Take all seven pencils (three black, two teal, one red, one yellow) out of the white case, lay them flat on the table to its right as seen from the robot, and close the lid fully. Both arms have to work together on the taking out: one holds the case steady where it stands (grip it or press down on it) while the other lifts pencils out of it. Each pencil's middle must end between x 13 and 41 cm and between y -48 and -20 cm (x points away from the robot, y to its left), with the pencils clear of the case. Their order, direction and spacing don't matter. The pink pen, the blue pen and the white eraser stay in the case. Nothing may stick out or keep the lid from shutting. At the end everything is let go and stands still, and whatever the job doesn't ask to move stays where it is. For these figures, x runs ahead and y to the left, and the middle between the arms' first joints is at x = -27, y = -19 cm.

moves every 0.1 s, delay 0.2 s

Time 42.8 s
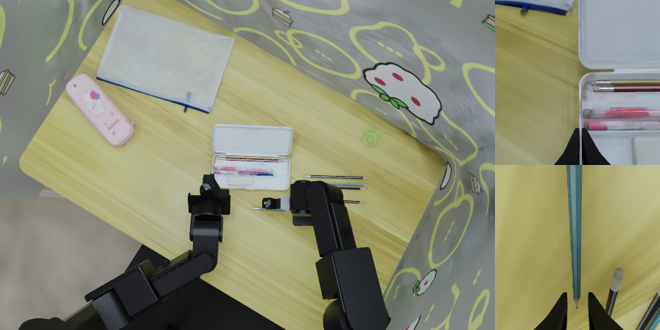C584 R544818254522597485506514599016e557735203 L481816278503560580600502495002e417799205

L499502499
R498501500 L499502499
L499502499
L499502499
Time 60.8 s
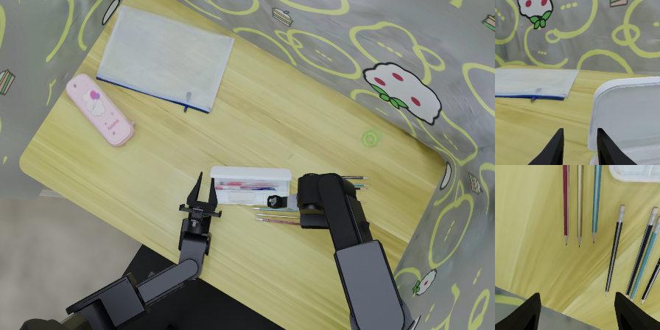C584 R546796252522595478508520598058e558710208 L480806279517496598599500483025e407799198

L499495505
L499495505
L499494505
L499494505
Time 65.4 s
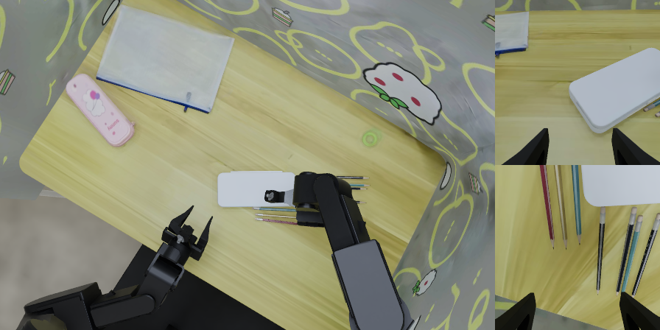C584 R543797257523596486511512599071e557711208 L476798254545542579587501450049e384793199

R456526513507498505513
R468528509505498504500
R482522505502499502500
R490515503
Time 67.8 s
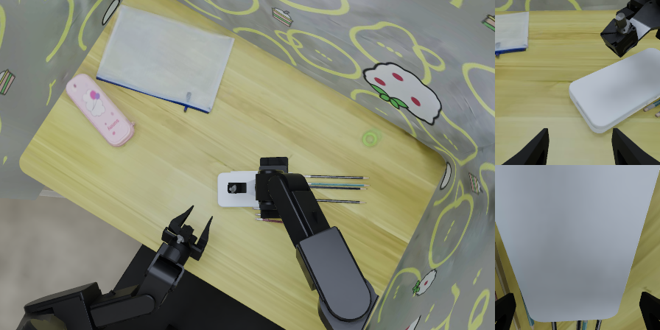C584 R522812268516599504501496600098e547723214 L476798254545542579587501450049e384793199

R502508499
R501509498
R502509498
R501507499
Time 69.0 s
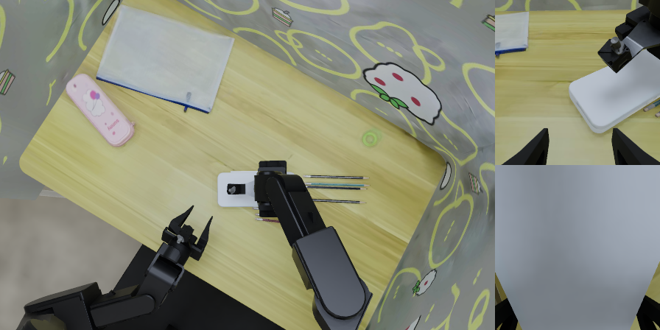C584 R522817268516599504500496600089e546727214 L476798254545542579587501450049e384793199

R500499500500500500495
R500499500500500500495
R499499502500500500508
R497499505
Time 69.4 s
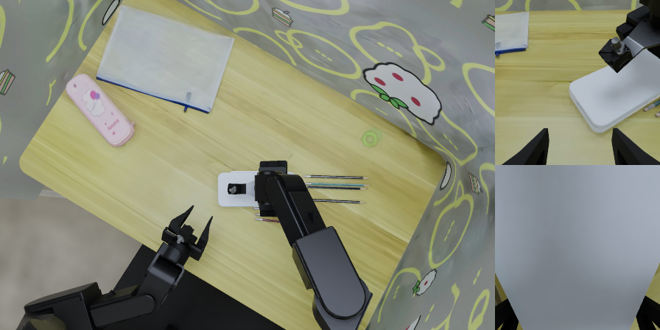C584 R522817268517598504500496600088e545727214 L476798254545542579587501450049e384793199

R496499511500502500500
R492498516
R490499519500503499500
R491499520501503499500
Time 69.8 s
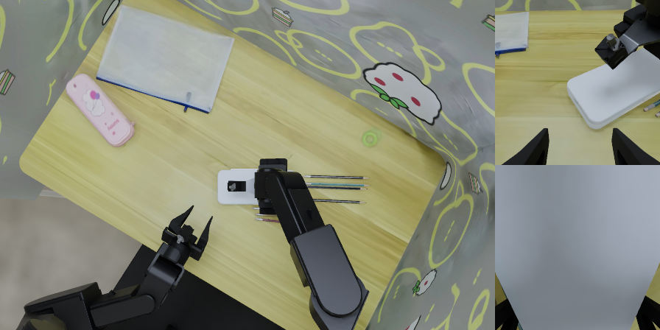C584 R522817270517599503502497600088e543727215 L476798254545542579587501450049e384793199

R494500518501503499500
R499501513
R501501508
R500501505500502499500
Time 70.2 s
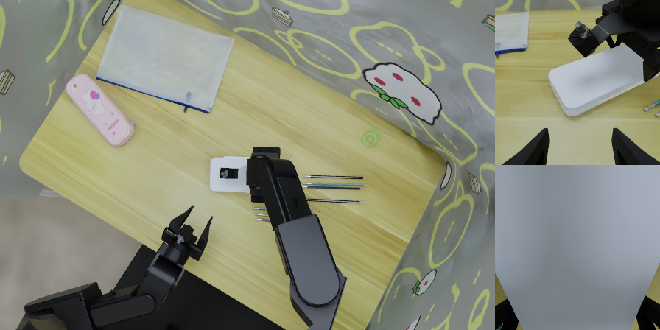C584 R518816277516599503505496600088e534726219 L476798254545542579587501450049e384793199

R501501502500501500514
R500502500499500500512
R500495500499499499508
R500488502e506499498
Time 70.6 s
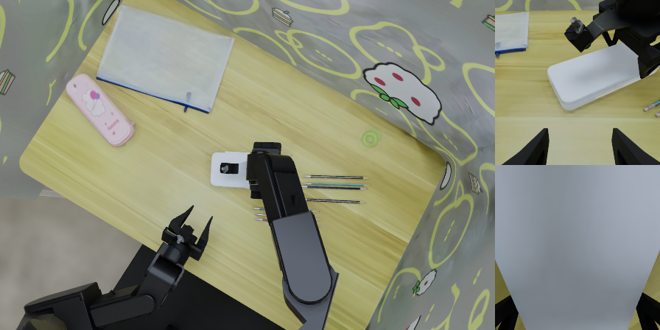C584 R518816278516599503507496600095e531726221 L476798254545542579587501450049e384793199

R499475502e516494495
R497467501
R508459496
R516452493
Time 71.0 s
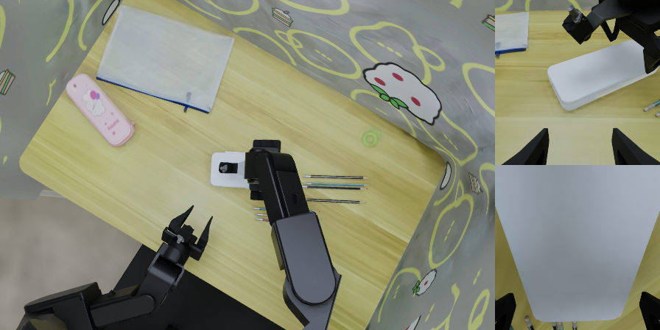C584 R518811278518598501506498600098e534725220 L476798254545542579587501450049e384793199

R521457490
R521466487
R513480488
R507487492
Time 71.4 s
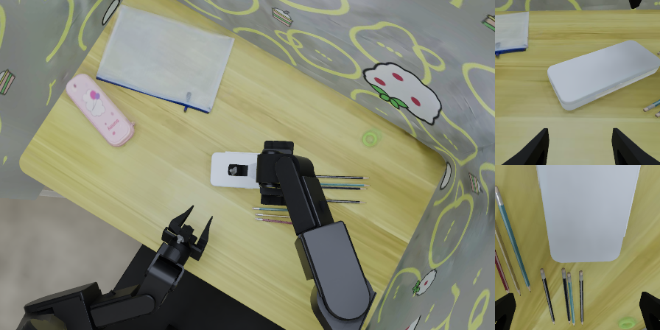C584 R525795274518598501507498600098e546718215 L476798254545542579587501450049e384793199

R500492497
R499495500
R501496501
R501496501
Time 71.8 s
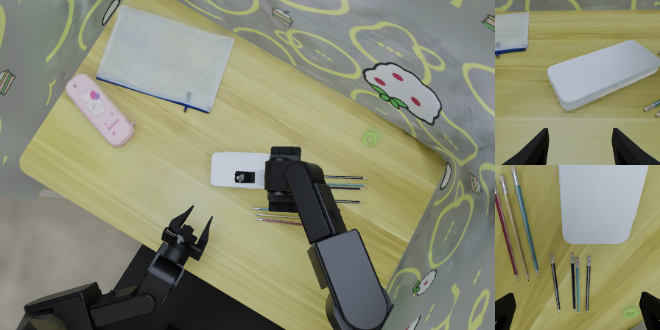C584 R528792271518598501506498600098e552715212 L476798254545542579587501450049e384793199

R501496501
R501496501
R501497501
R500498501
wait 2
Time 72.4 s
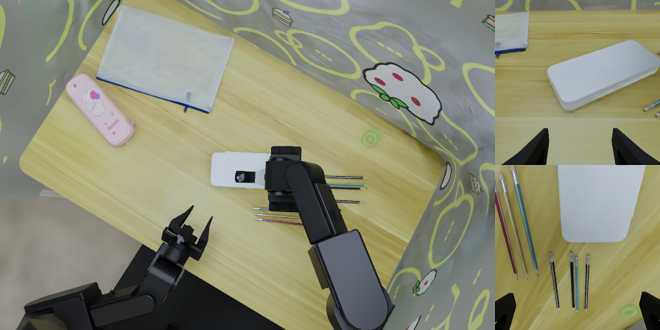C584 R528791271518598502505497600098e552715212 L476798254545542579587501450049e384793199

hold
hold
hold
hold
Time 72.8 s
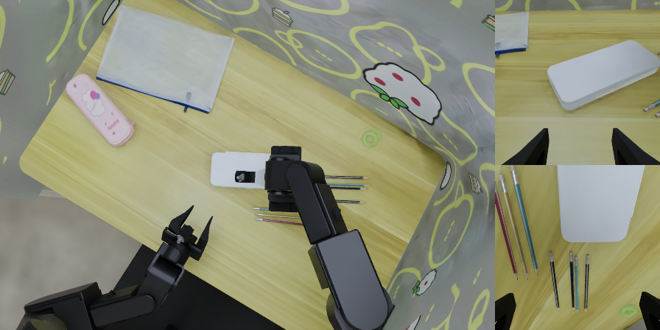C584 R528791271518598502505497600098e552715212 L476798254545542579587501450049e384793199

hold
hold
hold
hold
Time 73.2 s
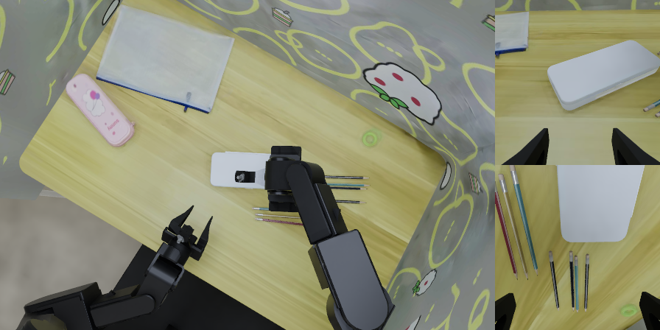C584 R528791271518598502505497600098e552715212 L476798254545542579587501450049e384793199

hold
hold
hold
hold
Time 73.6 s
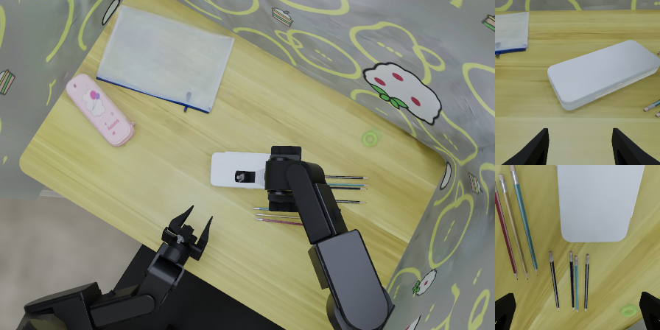C584 R528791271517598502505497600098e552715212 L476798254545542579587501450049e384793199

done
